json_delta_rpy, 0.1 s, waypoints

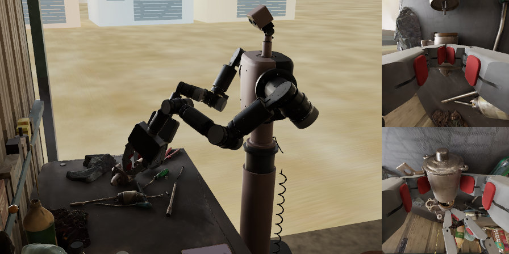R 548 -49 29, 45 32 -84, -75 64 -16, 36. L 612 62 58, 43 -37 -82, -63 53 -57, 11. Base. Camera 463 1688 856, -8 -94 -34, -100 8 0

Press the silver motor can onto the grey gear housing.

{"right": {"position": {"x": -2.4, "y": 3.9, "z": -1.2}, "rotation": {"roll": 0.4, "pitch": 0.1, "yaw": 0.0}, "grip": 0.02}, "left": {"position": {"x": -0.3, "y": -0.4, "z": -0.6}}}
